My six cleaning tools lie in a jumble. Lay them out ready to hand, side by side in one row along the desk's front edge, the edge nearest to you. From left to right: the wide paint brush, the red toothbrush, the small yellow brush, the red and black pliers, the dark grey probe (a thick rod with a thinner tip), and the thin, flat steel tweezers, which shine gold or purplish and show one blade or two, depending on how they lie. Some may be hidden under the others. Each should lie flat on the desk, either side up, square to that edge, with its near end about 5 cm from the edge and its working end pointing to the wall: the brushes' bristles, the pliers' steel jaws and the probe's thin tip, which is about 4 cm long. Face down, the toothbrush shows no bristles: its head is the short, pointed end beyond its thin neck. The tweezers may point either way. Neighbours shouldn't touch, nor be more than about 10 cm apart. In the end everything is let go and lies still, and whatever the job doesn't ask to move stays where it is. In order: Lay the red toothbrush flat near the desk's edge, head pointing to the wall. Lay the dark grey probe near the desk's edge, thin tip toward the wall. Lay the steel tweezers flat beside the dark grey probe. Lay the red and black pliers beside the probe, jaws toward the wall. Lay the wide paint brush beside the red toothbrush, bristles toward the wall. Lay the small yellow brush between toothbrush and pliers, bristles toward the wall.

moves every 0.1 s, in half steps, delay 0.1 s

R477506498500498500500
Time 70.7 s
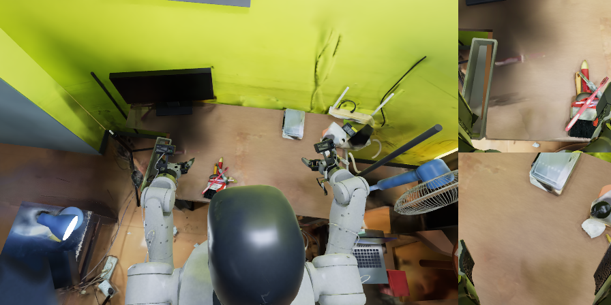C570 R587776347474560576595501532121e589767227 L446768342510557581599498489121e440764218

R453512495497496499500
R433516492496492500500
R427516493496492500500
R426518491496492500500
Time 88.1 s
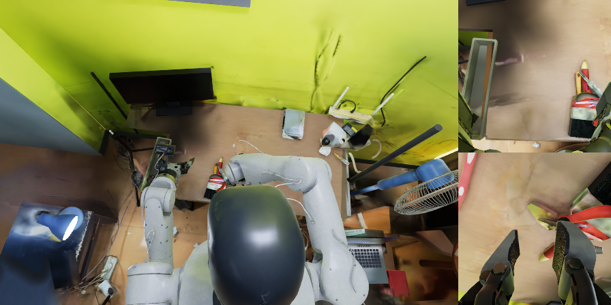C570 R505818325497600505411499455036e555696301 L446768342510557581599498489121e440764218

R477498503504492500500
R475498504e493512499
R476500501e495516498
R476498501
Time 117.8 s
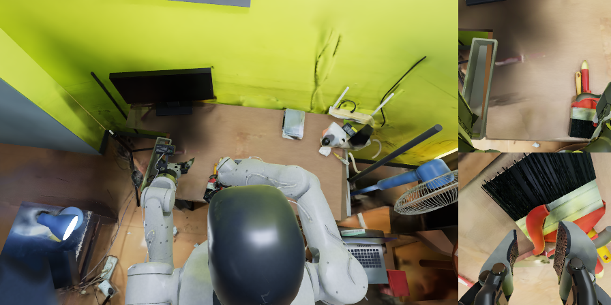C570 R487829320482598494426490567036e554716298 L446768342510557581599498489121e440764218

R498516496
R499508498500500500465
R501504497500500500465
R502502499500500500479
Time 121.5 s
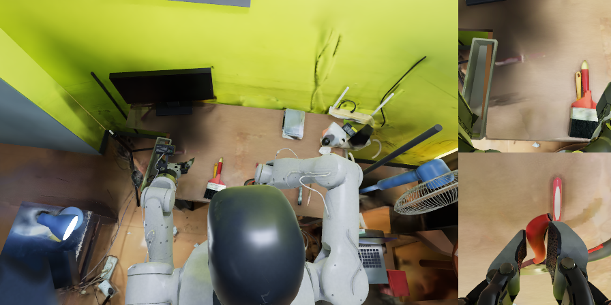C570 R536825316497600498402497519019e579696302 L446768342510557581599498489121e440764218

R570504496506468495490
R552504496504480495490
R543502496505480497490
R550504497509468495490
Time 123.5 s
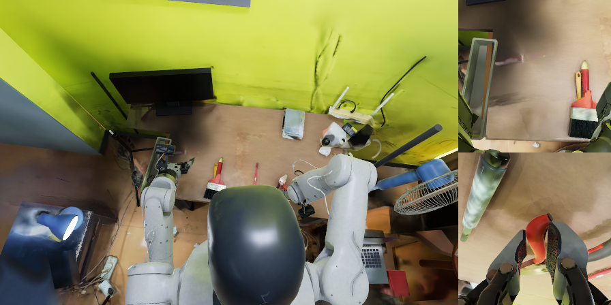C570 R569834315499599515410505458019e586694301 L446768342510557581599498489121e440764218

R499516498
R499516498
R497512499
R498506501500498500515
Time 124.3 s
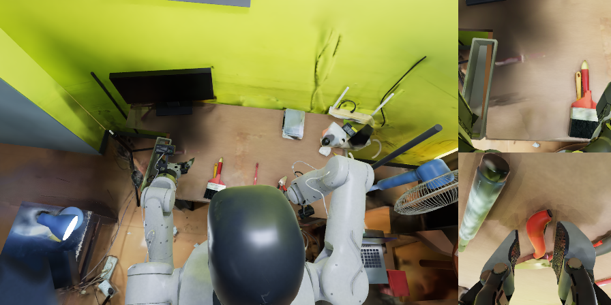C570 R569837315499599515410505457033e585696301 L446768342510557581599498489121e440764218

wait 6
R500474500
R500448500
R465434511501504502500
R431432519501506502500
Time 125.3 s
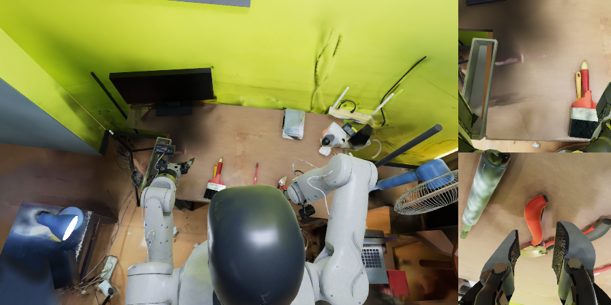C570 R567829315499599515409506458033e585691301 L446768342510557581599498489121e440764218

R413456522500506504500
R419482521500506504500
R426494518499506503500
R447498511
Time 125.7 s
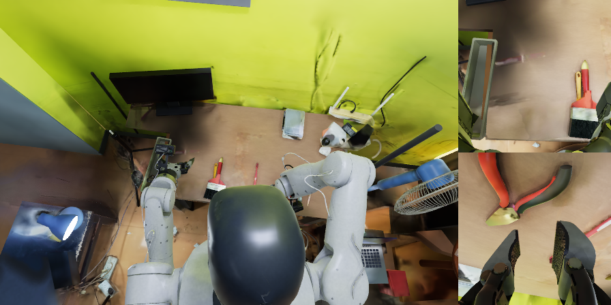C570 R551823319498599514407503463033e580687301 L446768342510557581599498489121e440764218

R446500512498506505505
R437500512496512505505
R423500517498512505500
R443500511500508504500
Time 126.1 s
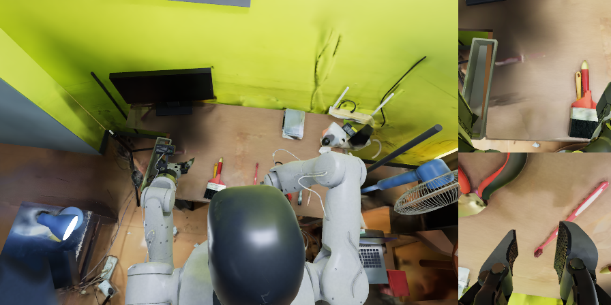C570 R539823322496599513405500469037e576689302 L446768342510557581599498489121e440764218

R446500509498510505500
R438500514496516506500
R425500516497516508500e486532503
R426502513497518508500e487534502
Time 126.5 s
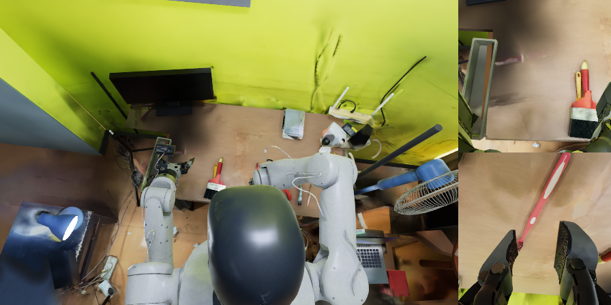C570 R527823325493599513402496478037e572694303 L446768342510557581599498489121e440764218

R425502511497522511500
R445500510497516508500
R447500511497516508506
R441500512498524510506
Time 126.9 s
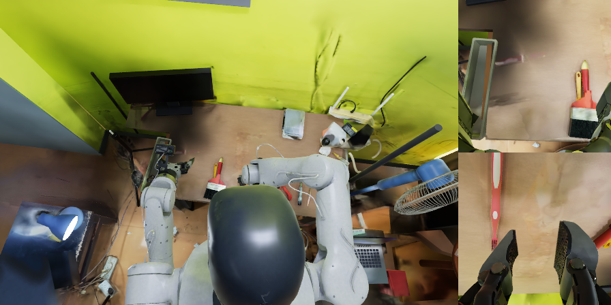C570 R515823328489599511401490492040e569699303 L446768342510557581599498489121e440764218

R437500512499526512500
R444502509499524512500
R452502507499520512500
R455500505498518510500
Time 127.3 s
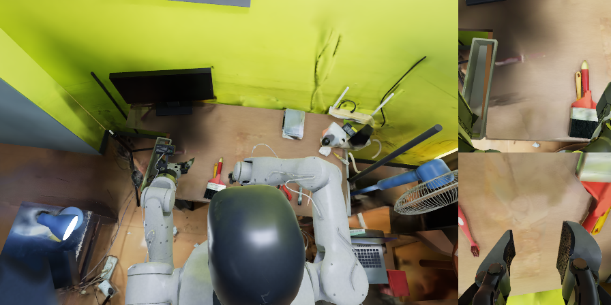C570 R504823330483598514402482510043e566705302 L446768342510557581599498489121e440764218

R461500507499514507500
R462500506500510504500
R471500504499506503500
R471500504
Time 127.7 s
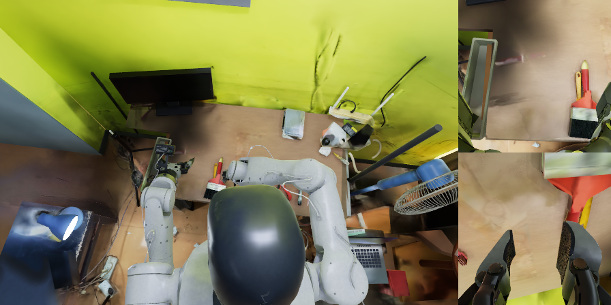C570 R496823332481597515404478517043e563708302 L446768342510557581599498489121e440764218

R475500504
R474500502
R474500502
R474500502
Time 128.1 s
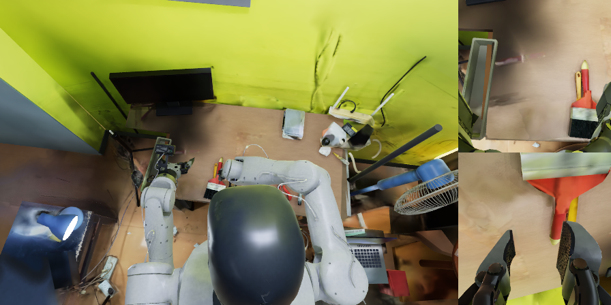C570 R492823333481597515404478518043e560709301 L446768342510557581599498489121e440764218

R485500501
R487500500
R485500501
R482500500
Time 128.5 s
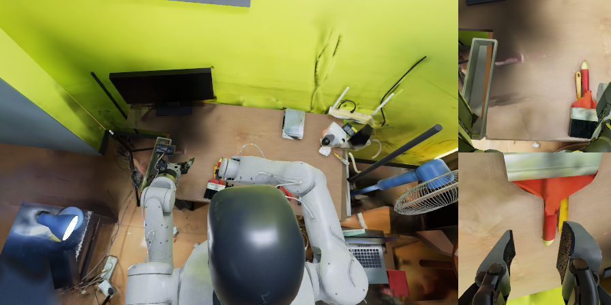C570 R489823334481597515404478518043e557710300 L446768342510557581599498489121e440764218

R485500501
R487500500
R485500501
R487500500
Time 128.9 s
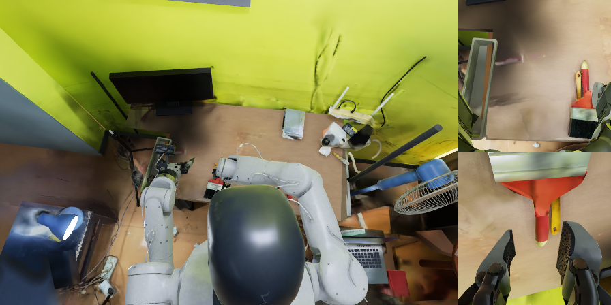C570 R486823334481597515404478518043e554711300 L446768342510557581599498489121e440764218

R493500499
hold
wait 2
R500514513
R499526530501502502500
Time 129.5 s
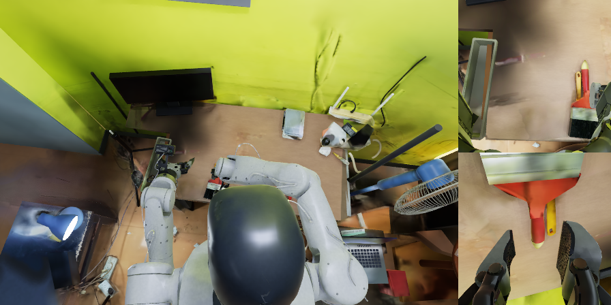C570 R485824335480597515404478518043e552714299 L446768342510557581599498489121e440764218

R498544535
R495554530501500502500
R494546514
R495534503
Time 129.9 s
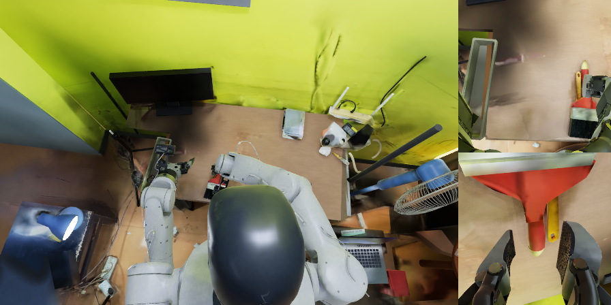C570 R484833342479597516405476518043e547721295 L446768342510557581599498489121e440764218

R493522499
R496516500
R498508501500500500460
R500502500500500500460e505510497
